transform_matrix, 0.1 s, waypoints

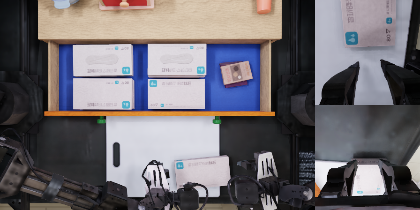R -200 -248 54, -4 35 -94, -99 -10 0, 34. L -226 -19 44, 5 -33 -94, -100 -10 -2, 35. Camera 1 -3 755, -1 1 -100, 0 -100 -1
right matrix: 0.094 -0.995 -0.039 -0.200 -0.932 -0.102 0.347 -0.248 -0.349 0.004 -0.937 0.054; gripper: 0.034
left matrix: 0.086 -0.995 0.047 -0.226 -0.940 -0.096 -0.328 -0.019 0.331 -0.016 -0.943 0.044; gripper: 0.035

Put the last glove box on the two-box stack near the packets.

right matrix: 0.093 -0.995 -0.030 -0.200 -0.934 -0.098 0.345 -0.249 -0.346 -0.004 -0.938 0.050
left matrix: 0.086 -0.995 0.045 -0.227 -0.938 -0.097 -0.334 -0.020 0.336 -0.014 -0.942 0.050; gripper: 0.034
